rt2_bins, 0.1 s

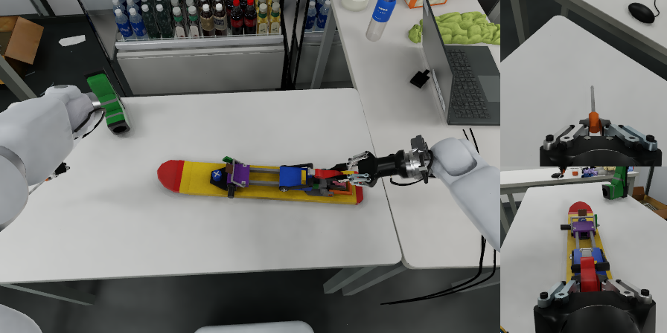R 559 -184 97, 11 86 -50, 99 -14 -2, 22. L 563 543 125, -5 52 -85, 82 51 26, 14. Camera 168 37 896, 47 -1 -88, -3 -100 0

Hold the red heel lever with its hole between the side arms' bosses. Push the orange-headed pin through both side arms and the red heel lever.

0 129 130 129 128 127 129 235 124 121 130 122 126 140 255
